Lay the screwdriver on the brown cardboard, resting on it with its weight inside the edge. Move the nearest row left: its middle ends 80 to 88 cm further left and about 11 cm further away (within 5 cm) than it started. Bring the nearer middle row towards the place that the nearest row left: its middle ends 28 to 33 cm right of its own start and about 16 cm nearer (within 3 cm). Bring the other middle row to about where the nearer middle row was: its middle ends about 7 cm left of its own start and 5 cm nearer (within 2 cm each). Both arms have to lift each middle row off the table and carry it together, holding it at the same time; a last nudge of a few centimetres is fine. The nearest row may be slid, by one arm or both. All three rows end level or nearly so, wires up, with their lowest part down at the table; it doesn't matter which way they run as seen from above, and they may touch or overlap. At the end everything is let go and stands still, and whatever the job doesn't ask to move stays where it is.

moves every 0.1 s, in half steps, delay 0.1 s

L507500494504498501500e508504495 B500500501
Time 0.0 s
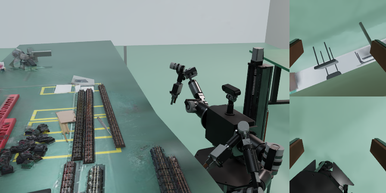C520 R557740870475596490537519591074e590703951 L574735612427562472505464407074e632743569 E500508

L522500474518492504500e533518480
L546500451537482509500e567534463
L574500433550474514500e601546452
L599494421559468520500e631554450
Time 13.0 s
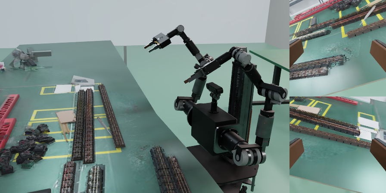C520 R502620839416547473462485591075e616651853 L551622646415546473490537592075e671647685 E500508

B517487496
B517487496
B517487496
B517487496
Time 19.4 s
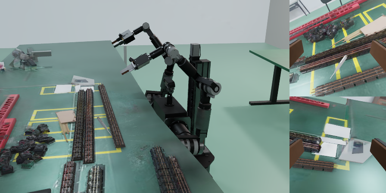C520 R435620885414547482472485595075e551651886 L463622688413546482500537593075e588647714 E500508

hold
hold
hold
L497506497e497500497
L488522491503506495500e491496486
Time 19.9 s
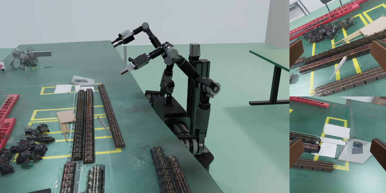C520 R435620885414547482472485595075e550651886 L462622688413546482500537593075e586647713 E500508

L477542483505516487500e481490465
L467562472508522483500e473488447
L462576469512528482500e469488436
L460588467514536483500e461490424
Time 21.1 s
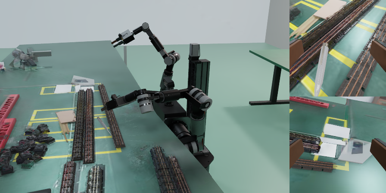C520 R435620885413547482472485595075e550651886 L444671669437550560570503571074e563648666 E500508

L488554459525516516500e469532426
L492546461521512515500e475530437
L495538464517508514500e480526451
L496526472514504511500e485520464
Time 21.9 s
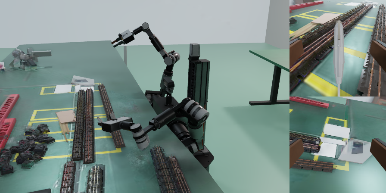C520 R435620885413547482472485595075e550651886 L441684658440524577579500561074e555656647 E500508

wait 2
L494506509502500500466
L490512520504500501466
L495508513502500500488
L496506511
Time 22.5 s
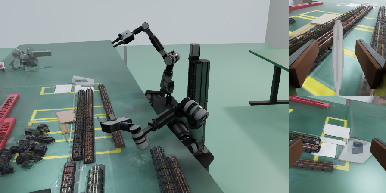C520 R435620885413547482472485595075e550651886 L440686660440523577579499561041e555656647 E500508

L490510518502502500500
L493508515
L494508509500500500493
L492508510500500500493
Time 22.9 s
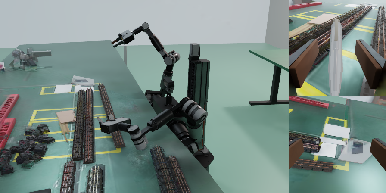C520 R435620885413547482472485595075e550651886 L438687663441522578579499561038e554656648 E500508

L494506509
L494504507
L494504507
L497504505498500502466
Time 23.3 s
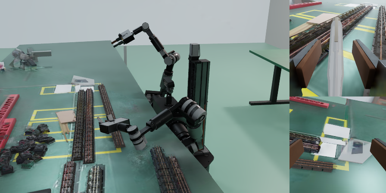C520 R435620885413547482472485595075e550651886 L437688665441522578579499561034e553656648 E500508

L500502502498500502466
L500500500500500500485
L500500500500500500485
L500500500500500500485
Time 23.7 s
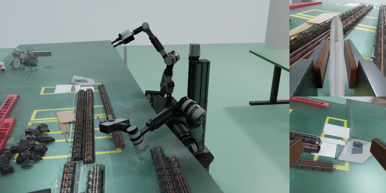C520 R435620885413547482472485595075e550651886 L437689665441522577579500561015e553656649 E500508

L500492500
L500484500
L500478500
L500474500
L500472500
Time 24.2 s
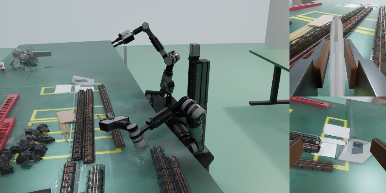C520 R435620885413547482472485595075e550651886 L437685665441522577579499561015e553655649 E500508

L500476500
L500490500
hold
hold
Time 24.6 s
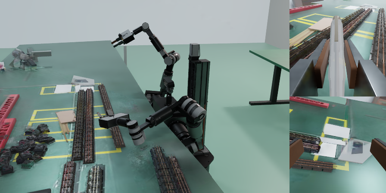C520 R435620885413547482472485595075e550651886 L437681665441522577579499561015e552654651 E500508

hold
L485502503497498497490e490498508
L449508510487490493490e464492533
L405516523478482489490e435486564
L368520541468478485490e407488591
L343522564464476488490e389496615
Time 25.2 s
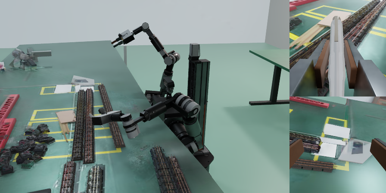C520 R434620885414547482472485595075e550651886 L421683668435536567573503569015e542653661 E500508

L330522596462476494490e382510632
L331522629464480498490e386526639
L341524660467486503490e392542640
L364528677474492507490e411550630
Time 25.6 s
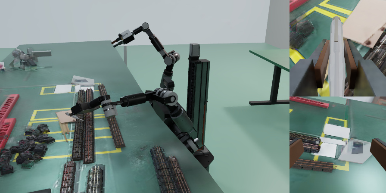C520 R434620885413547482472485595075e550651886 L380687696425554540558524578015e517657691 E500508

L394528678482498508490e431552614
L430526647488500508490e453544584
L462520594493500505490e477528552
L488510536e492512519
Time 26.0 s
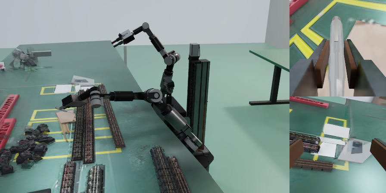C520 R435620886413547482473485595075e550651887 L364691725422553534556534576015e505665710 E500508

L499502504
hold
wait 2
L498512500
L498524500
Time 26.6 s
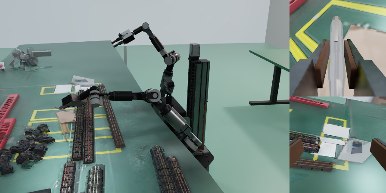C520 R435620886413547483473485595075e550651887 L363693727422553534556534575015e504666712 E500508

L498526500
L500520502
L500516502
L500512500e503494484
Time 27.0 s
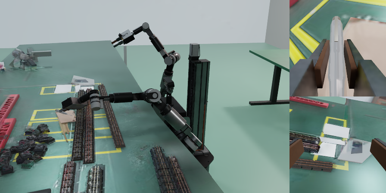C520 R435620886413547482473485595075e550651887 L363697727422553534556534575015e505666712 E500508

L500510500e504492482
L502504502500502500514
L500502500500502502513
L500500500500500502508
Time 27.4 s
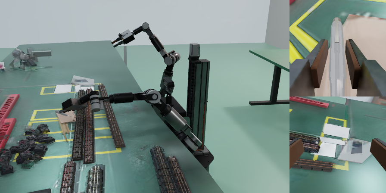C520 R435620886413547482473485595075e550651887 L363699727422553534556535575028e505665710 E500508

hold
hold
hold
L500490500
L500478500
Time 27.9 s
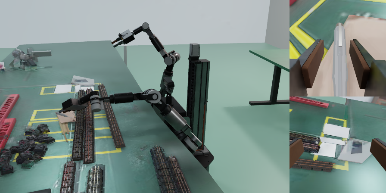C520 R435620886413547482473485595075e550651887 L363698727422553534556535575028e505664710 E500508

L498486500
L504486499500500500524
L511478498500500500524
L511474498500500500506
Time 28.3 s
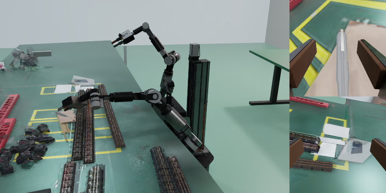C520 R435620886413547482473485595075e550651887 L364694727422553534556535575048e506664710 E500508

L511474498
L511476498e509490486
L509480498e507492485
L504490499
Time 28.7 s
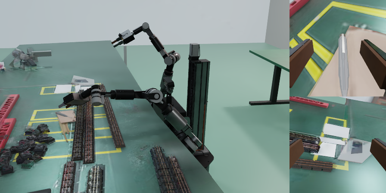C520 R435620886413547482473485595075e550651887 L366689727422553534556535575052e507663709 E500508

hold
hold
hold
R494508499502496498500e497498504
R477528493506488493500e485492513
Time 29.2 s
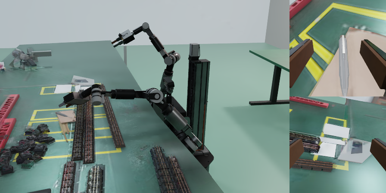C520 R435620886414547482472485595075e549651887 L366688727422553534556535575052e508662708 E500508

R457554483510480484500e466484526
R444580476513470478500e447478538
R437598470514460474500e432476549
R436612466512452472500e416476558
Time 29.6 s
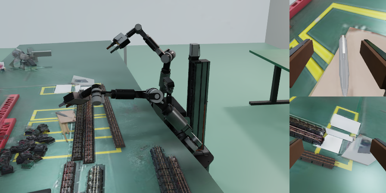C520 R425634881425560471452482586075e541647894 L366688727422553534556535575052e508662708 E500508

R440622463510444471500e402480565
R453622463508440473500e395486570
R462620467503436476500e390494575
R473610472496434481500e390504577
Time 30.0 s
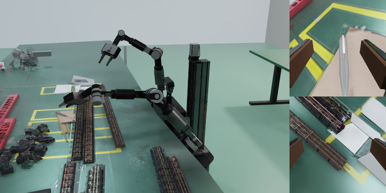C520 R414660873457575450417489555075e520644908 L366688727422553534556535575052e508662708 E500508

R484598478489436485500e394514578
R491586486484440488500e400522575
R497572493483446492500e408528570
R500560498480454496500e420532567
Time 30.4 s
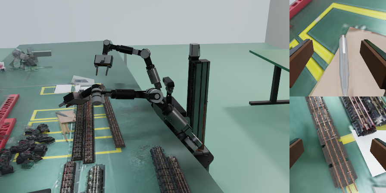C520 R411680869493573432401501510075e498647924 L366688727422553534556535575052e508662708 E500508

R502546502480462498500e434532560
R501534506482470500500e447530546
R500522508485478501500e462522533
R501512504492488500500e480514518
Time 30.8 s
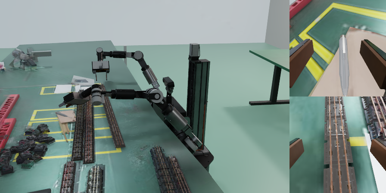C520 R412689870514563423401500483075e485653935 L366688727422553534556535575052e508662708 E500508

R500506502e494506507
hold
hold
hold
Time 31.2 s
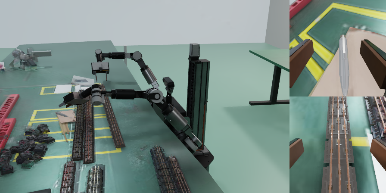C520 R412690870516561422402500479075e482654937 L366688727422553534556535575052e508662708 E500508

hold
R498512500500500500489
R496520499500500500489
R496520499
R498520500
R500518500
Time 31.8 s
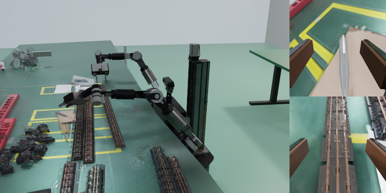C520 R411694870516561422402500479064e482654937 L366688727422553534556535575052e508662708 E500508

R500516500
R500512500
R500512500
R500512500
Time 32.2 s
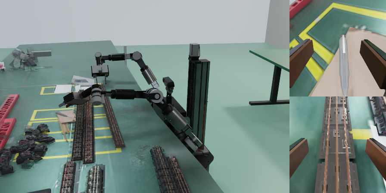C520 R411697870516561422402500479064e482655938 L366688727422553534556535575052e508662708 E500508

R500510500
R500508500
R500508500
R500508502
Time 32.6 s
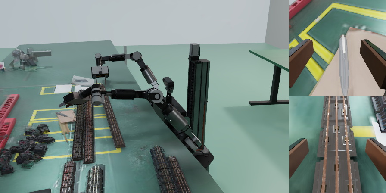C520 R411699870516561422402500479064e482655938 L366688727422553534556535575052e508662708 E500508

R500508502
R500506500
R500506500
R500506500
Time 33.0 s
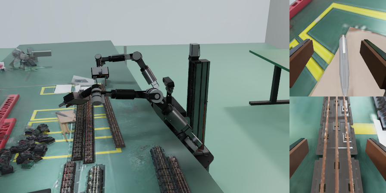C520 R411701870516561422402500479064e482655939 L366688727422553534556535575052e508662708 E500508

R502504500
R500502500500500500460
R500500500500500500460
R500500500500500500460
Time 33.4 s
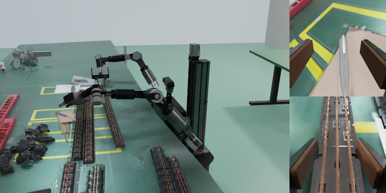C520 R411701870516561422402500479040e482655939 L366688727422553534556535575052e508662708 E500508

R500500500500500500462
R500500500500500500462
R500500500500500500462
R500492500
R500482500
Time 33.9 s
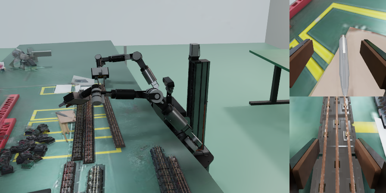C520 R411701870516561422402500479039e482655939 L366688727422553534556535575052e508662708 E500508

R500488498
hold
hold
hold
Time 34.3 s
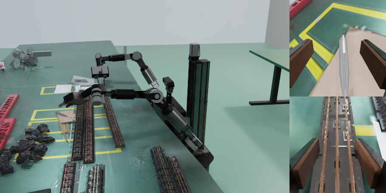C520 R411699870516561422402500479039e482655938 L366688727422553534556535575052e508662708 E500508

R501500494 L500500500500500500522
R502500488 L500500500500500500522
R504500480 L508500500498502498506
R505500475 L519500498495504495500
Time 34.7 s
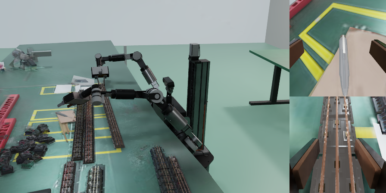C520 R411699868516561422402500479039e482654938 L367688727422553534557535575073e508662708 E500508

R506500473 L519498496495502495500
R506500473 L519496498495502495500
R505500475 L521496498495504493500
R504500480 L515498497e504494489
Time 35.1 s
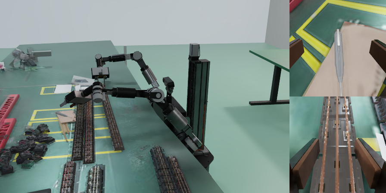C520 R412699863516561422402500480039e483653935 L371688726426558534560535572073e509661708 E500508

R506500481 L515498497496502497500e508494489
R507500475 L521498498495504495500
R506498473 L521496498495504495500
R506500473 L519496498497502495500
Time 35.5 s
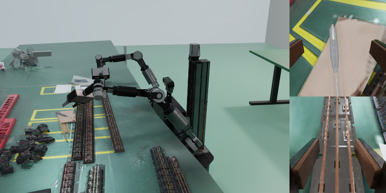C520 R413699858516561422402500480039e484652933 L375688726429562534564535569073e510660707 E500508

R506500473 L521498496497502493500
R504500480 L515498497497502495500
R504500480 L513498497496502497500
R507500477 L519498498495504495500
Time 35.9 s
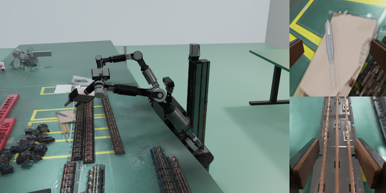C520 R414699852516561422402500480039e484652930 L379687725432565534566534566073e511660706 E500508

R508500473 L521496498495504495500
R506500473 L521498496495502495500
R506500473 L521498496495504495500
R504500480 L515498499497502495500
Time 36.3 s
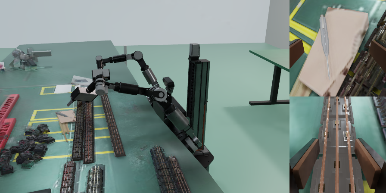C520 R415699847516561422402500480039e485651927 L384687725436570533570534563073e512659706 E500508

R504500482 L513498499497502495500
R505500475 L519500498495504495500
R506500473 L521500496495504495500
R506500473 L521498498495504495500
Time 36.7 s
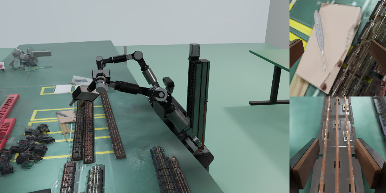C520 R416699842516561422402500480039e485650924 L388687725440573532573533560073e513659706 E500508

R506500473 L519498498495502495500
R506502483 L513498497e504496489
R506502483 L515498497497502495500e502496488
R505500475 L521500498495504493500
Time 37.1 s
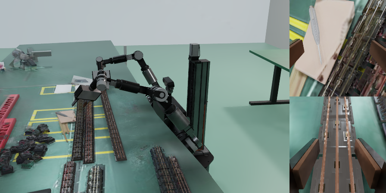C520 R418699836516561422402500480039e485650921 L393686724444577531576532557073e513658705 E500508

R506500473 L519500498495504495500
R506500473 L521500498495504495500
R506500473 L521500496495504495500
R504500480 L515498499
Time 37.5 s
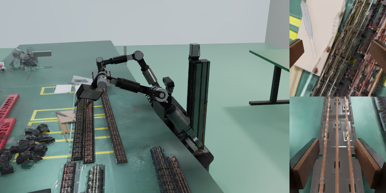C520 R419699831516561422402500480039e486649918 L396686724448580530578531554073e513658705 E500508

R504500480 L515498499496502497500
R505502475 L519500498495504495500
R506502473 L521500498495504495500
R506500473 L521502496495504495500
